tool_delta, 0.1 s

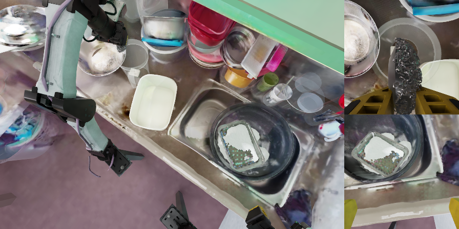R 291 531 -176, 43 75 50, 75 1 -67, 94. L -194 473 413, 9 94 34, 97 0 -25, 18. Camera 776, -1 96 27, 100 1 0

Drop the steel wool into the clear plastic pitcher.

R500503500498500500501 L493501506499495501482
